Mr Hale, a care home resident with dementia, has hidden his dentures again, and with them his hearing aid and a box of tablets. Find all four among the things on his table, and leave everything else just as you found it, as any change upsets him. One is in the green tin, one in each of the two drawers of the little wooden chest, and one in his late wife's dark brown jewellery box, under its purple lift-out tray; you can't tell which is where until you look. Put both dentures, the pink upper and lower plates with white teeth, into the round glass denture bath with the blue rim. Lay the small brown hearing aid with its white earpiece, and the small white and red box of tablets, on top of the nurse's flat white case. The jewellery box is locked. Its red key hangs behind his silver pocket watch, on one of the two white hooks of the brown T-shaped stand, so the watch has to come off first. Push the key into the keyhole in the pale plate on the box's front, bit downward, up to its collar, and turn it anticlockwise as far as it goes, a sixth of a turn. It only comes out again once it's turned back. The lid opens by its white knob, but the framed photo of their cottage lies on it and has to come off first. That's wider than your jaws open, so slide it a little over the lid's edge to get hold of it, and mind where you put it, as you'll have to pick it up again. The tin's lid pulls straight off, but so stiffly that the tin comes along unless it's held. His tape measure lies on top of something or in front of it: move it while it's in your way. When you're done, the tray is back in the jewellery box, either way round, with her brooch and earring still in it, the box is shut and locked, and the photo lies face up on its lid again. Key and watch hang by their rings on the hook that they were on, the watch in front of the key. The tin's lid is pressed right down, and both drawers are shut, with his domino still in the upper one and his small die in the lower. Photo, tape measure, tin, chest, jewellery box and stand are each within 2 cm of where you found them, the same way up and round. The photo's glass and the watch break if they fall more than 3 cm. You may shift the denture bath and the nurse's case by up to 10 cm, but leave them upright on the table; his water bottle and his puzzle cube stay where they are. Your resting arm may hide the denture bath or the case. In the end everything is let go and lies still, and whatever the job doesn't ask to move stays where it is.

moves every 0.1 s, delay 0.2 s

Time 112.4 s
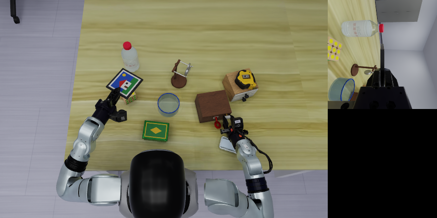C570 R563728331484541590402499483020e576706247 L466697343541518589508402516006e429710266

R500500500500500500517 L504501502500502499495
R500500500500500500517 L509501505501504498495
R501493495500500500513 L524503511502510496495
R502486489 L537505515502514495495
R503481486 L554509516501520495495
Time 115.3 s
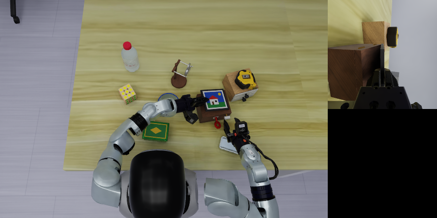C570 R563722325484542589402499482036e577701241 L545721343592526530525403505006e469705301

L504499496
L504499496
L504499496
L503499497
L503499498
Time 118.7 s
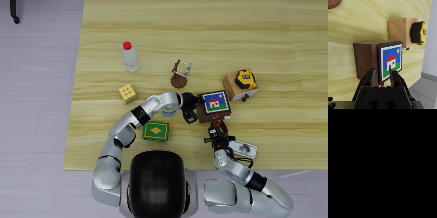C570 R550718323504534594413547487025e584693255 L539721340570567524567426509020e470698305

R497517489497505486500 L505489505488495489500
R497516494498503482500 L509494505483492488500
R498515498499501479500 L513498503482491488500
R499517502498499477500 L513504502483491490500
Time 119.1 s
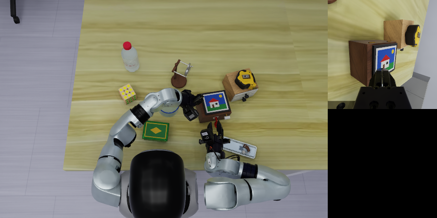C570 R549719322515530594420559494025e583693267 L540718341575563521560423519000e471698306

R500518503497498476500e483528505 L510507502485491491500
R500518503496498478500e484526500 L506508502489493494500
R501514504498498480500 L503507501492495496500
R501508506499498486500 L500504501496497498500
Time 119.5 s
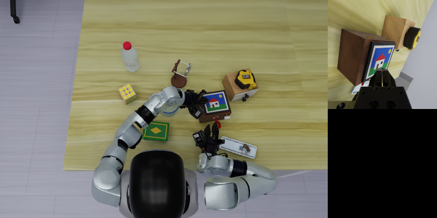C570 R548727322523530593438578489025e578702271 L545720341579558516549422540000e475698304

R500506504500498490500 L500501500498498498500
R498503501500498495500e495508497
R497500501e496507496
R497498501
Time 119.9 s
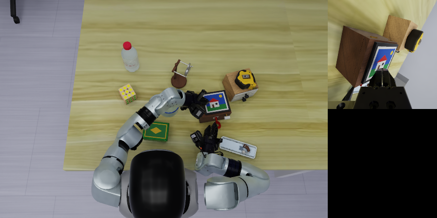C570 R549730323526530592450585487025e575707271 L545721341580558516547423543000e475699304

R497496503
R496498501
R496498501
R497498501
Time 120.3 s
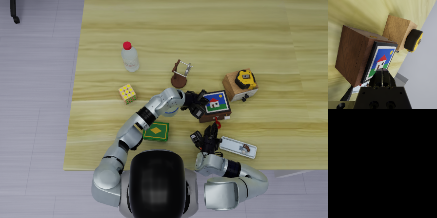C570 R549730323526529592450586487025e574708270 L545721341580558517546423544000e475699304

R498499500
hold
hold
hold
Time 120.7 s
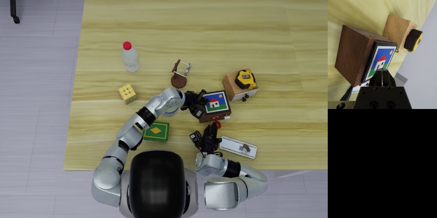C570 R548730323525528593450586487025e574708270 L545721341580557516546423544000e475699304

hold
R503502503500502500500 L499506500
R506504505500504500500 L499511500
R509506507500505500500 L499514500
R510505508501505500500 L498516500
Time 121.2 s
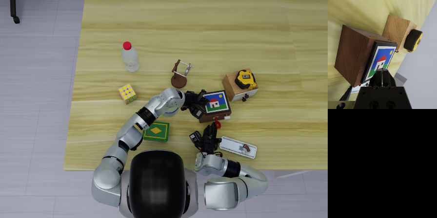C570 R548731323526529592450586487025e574708270 L545721341581556517544422545000e475700304

R510505509501505500500e496507493 L499515499
R511505509501505499500e496508492 L500515498
R510501507501505499500 L500512498500501503500
R507498505501503498500 L498511498500501504500
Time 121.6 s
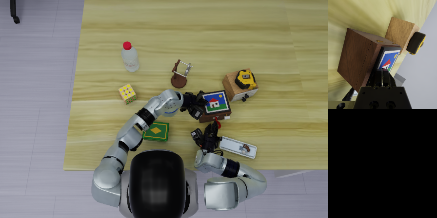C570 R550733325529530591449585489025e573709270 L545724342582555517543422545000e475700303

R504500501 L497511498499501505500
R503501500 L497510498499501505500
R503500500 L497510498499500505500
R503500500 L497510497499500505500
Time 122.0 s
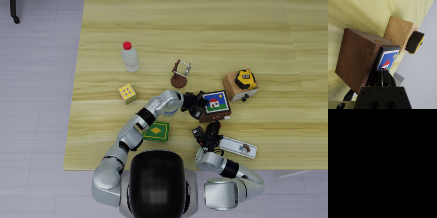C570 R552733327532528590449586491025e572710269 L545724342583554517542421544000e476700303

R502500500 L497510497499500504500
L497510497500501504500
L497510498499501504500
L497509498499501504500
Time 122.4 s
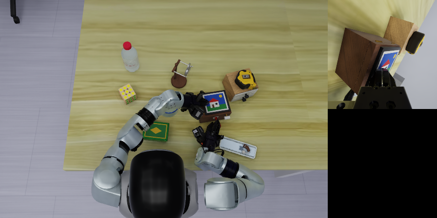C570 R552733327532528590450586491025e572710269 L546724342582554517542421544000e476700303

R500501499500500500476 L497509498499500504500
R500500499500500500476 L497509498499500503500
R500500500500500500489 L497509498499500503500
L497509498499500504500
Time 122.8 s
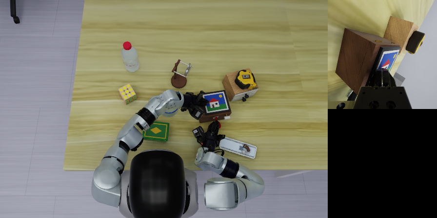C570 R553733327533528590450586492009e573710269 L546724342582554517543421544000e476700303

L497509498499500504500
L497509498499500504500
L497509498499500503500
L497509498499500503500
L497509498499500503500
L497509498499500504500
L497509498499500504500
L497509498499500504500
L497509498499501503500
L497509498499501503500
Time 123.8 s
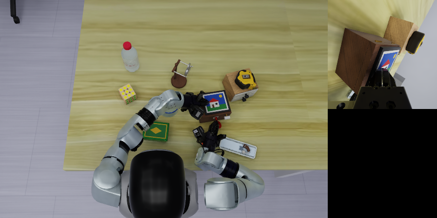C570 R553732327533527590450586492005e573710269 L546724342582554517543421544000e476700303

R500500500498500508496 L497509498499500503500
R501499500497500515496 L497509498498500504500
R500499500496500521496 L497509498499500504500
R500499500496500522496 L497509498499500504500
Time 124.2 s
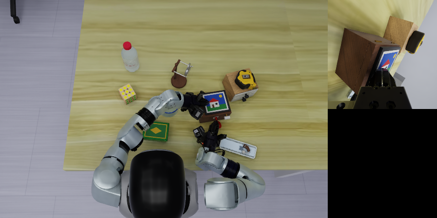C570 R553732327532530590446584491005e574709268 L546724342583554517542421544000e476700303

R500499500495500522496 L497509497499500503500
R500499500495500522496 L497509498499500503500
R500499501495500522496 L497509498499500504500
R501500501495501522496 L497509498499500504500
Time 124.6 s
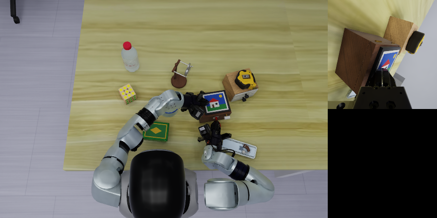C570 R553732327522541589427567487005e578704265 L546724342583554517542421544000e476700303

R501500500495501522496 L497509498499500504500
R501500501495501522496 L497509498499501504500
R501500501495500522496 L497509498499501504500
R501500501495501522496 L497509498499500504500
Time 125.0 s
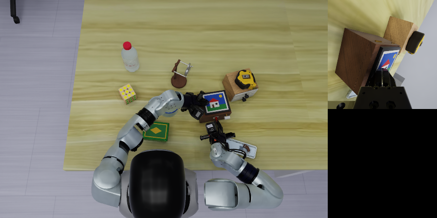C570 R553732327508550586411542484005e582699260 L546724342582554517542421544000e476700303

R502500501495501522496 L497509498498500503500
R502500501495501521496 L497509498498500503500
R502500501495500521496 L497509498499500503500
R502500501495500522496 L497509498498500504500
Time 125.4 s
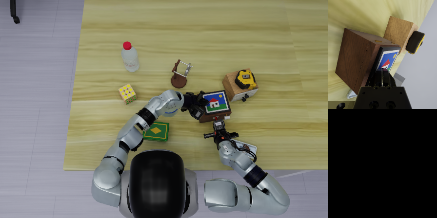C570 R554732327495554584403517483005e583695256 L546724342583554517543421543000e476700303

R502501501495500522496 L497509497498500504500
R502501500495501522496 L497509497498500504500
R502501500496501514496 L497509497499500503500
R502501500498501507496 L497509497499500503500
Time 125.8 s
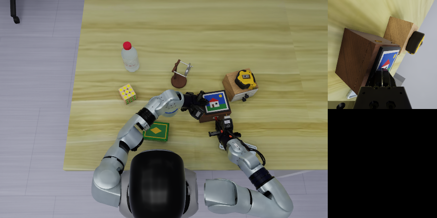C570 R554732327480554582402490482005e584693253 L546724342582554518543421544000e476700303

R502501499500501494496 L497509497499501503500
R501501499503501485496 L497509497499501504500
R501501499502501486496 L497509497498501504500
R502501499501500492496 L497509497498501504500
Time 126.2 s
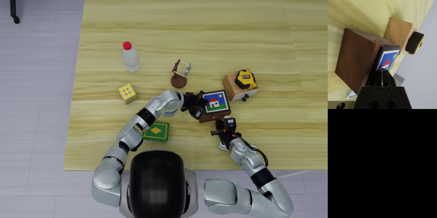C570 R554732327481555581402491483005e584693253 L545724342582554518542421544000e476700303

R502501499 L497509497498501504500
R502501499 L497509497498500503500
R502501499 L497510497499500503500
R502501499 L497509497499500503500
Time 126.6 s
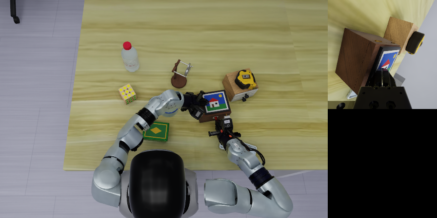C570 R554732327484555582402496483005e584693253 L545724342582554518543421544000e476700303

R502501499 L497509497498501504500
L497509497498501504500
L497510497498501504500
L497509497498500503500
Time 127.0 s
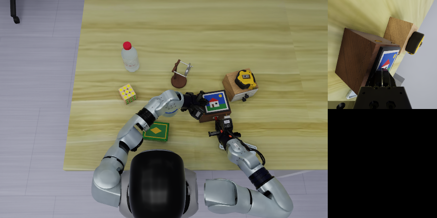C570 R554732327484555582402497482005e584693253 L545724342582554518543421544000e476700303

R502500497 L497509497498500503500
R502500494 L497509497498500503500
R502500494 L497510497498501504500
R502500494 L497510497498501504500
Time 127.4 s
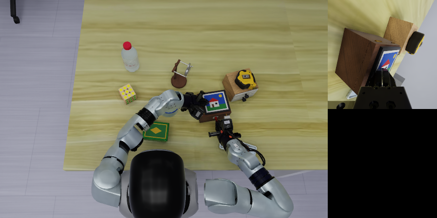C570 R554732326484555582402497482005e584692253 L545724342582554518542421544000e476700303

R502500493 L497510497498500504500
R502500494 L497509497498500503500
R502499494 L497509497498500503500
R503499493 L497509497498500503500
